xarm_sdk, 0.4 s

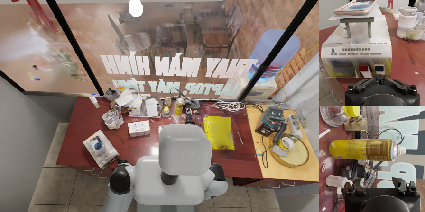R 607 -186 171, 94 -5 -35, 35 2 94, 71. L 215 395 35, 62 59 -51, 69 -73 0, 0. Camera -120 22 1423, 52 3 -86, 2 -100 -2
right.set_servo_cartesian([607.2, -186.0, 170.6, 110.3, 2.4, 87.5])
right.set_gripper_position(677)
left.set_servo_cartesian([214.6, 394.9, 34.8, -179.6, -59.2, 42.9])
left.set_gripper_position(0)

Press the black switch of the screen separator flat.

right.set_servo_cartesian([607.3, -185.8, 170.5, 110.2, 2.4, 87.5])
left.set_servo_cartesian([216.5, 395.7, 39.2, -179.7, -59.7, 42.9])
